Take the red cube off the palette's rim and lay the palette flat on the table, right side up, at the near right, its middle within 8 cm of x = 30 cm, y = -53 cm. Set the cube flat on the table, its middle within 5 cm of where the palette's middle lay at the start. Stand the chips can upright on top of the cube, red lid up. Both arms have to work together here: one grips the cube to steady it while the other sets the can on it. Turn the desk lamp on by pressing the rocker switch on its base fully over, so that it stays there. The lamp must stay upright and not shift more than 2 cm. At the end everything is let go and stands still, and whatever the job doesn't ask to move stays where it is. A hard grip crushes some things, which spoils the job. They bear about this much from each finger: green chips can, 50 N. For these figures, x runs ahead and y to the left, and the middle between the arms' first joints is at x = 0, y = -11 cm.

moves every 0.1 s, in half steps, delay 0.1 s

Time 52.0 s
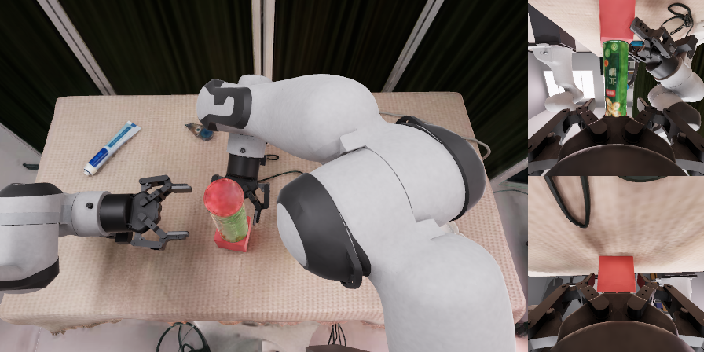C566 R480700308485554417598500482085e529586280 L461661300600499503497499600085e414556244

R507464535 L481478497
R503476520 L499492496
R500482516 L500492498
R503482518 L496490501
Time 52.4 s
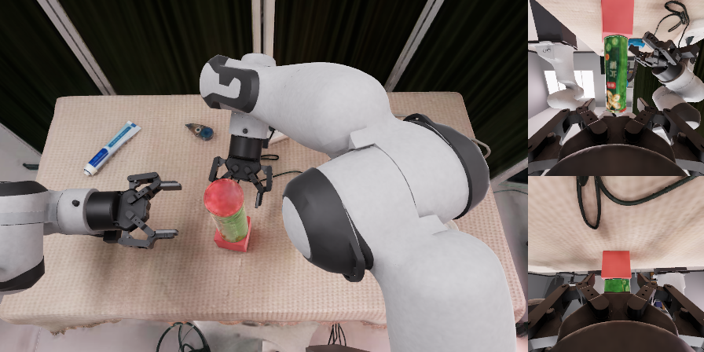C566 R481693315485554417598500482085e530587282 L458657300600499503497500600085e414554241

R504488512 L496490499
R503490508 L498494498
R501488506 L498494498
R501486508 L500494498
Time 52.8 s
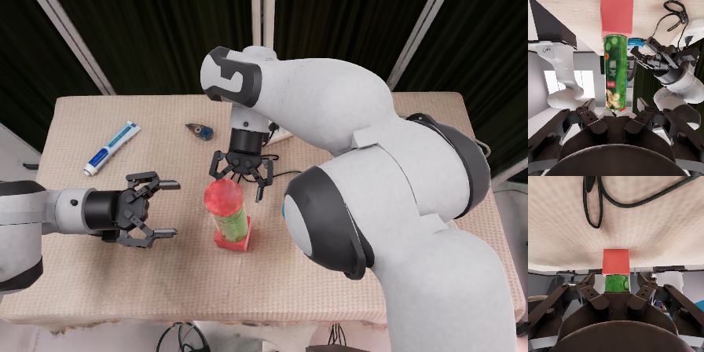C566 R482691318485554417598500482085e531587282 L457657300600499503497499600085e414554241

R503486508 L500494498
R503486508 L500496498
R503490506
R500494502
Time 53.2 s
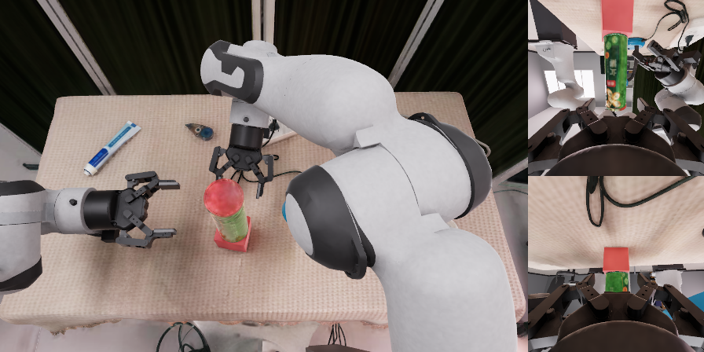C566 R482689319485554417598500482085e531587282 L457656300600499503497500600085e414554241

hold
hold
hold
hold
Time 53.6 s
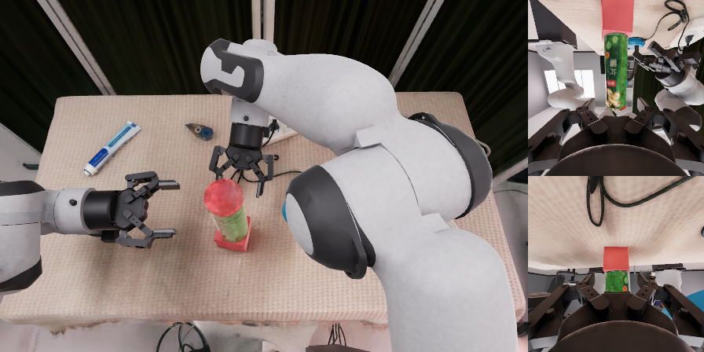C566 R482688319485553417598500482085e531587282 L457656300600499503497500600085e414554241

hold
hold
hold
hold
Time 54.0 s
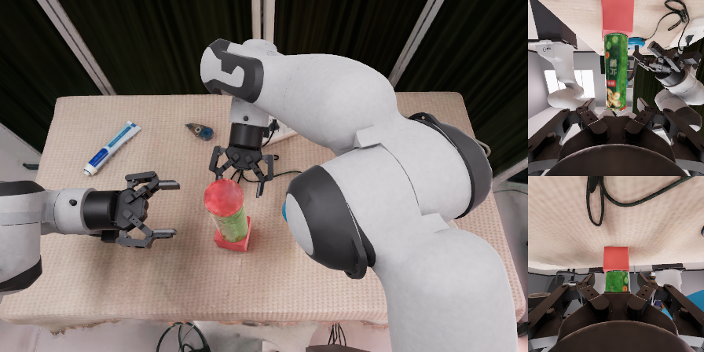C566 R482688319485553417598500482085e531587282 L457656300600499503497500600085e414554241

hold
hold
hold
hold
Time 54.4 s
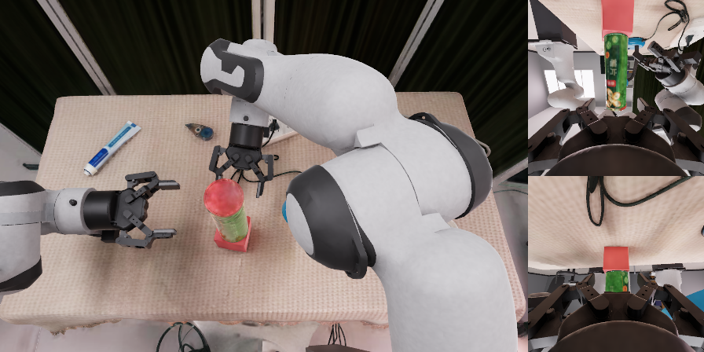C566 R482688319485553417598500482085e531587282 L457656300600499503497500600085e414554241

done
